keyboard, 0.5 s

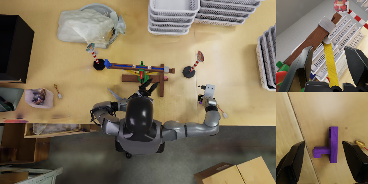R 407 1278 248, 22 91 35, 94 -11 -32, 56. L 88 1145 309, 68 -38 62, 62 76 -21, 46. Camera 1340, 0 98 22, 100 0 0

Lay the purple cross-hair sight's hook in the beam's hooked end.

R> d20 f6 s15 k8 e1 j2
